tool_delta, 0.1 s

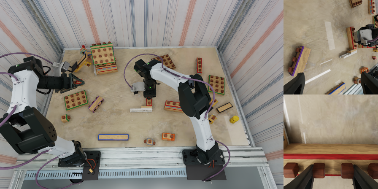R 36 799 450, 0 100 -1, -2 1 100, 45. L -307 628 411, 66 67 34, 74 -65 -14, 69. Camera 845, -1 87 49, 100 1 0

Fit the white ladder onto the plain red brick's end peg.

R500498499500500500455 L500500500500500500501
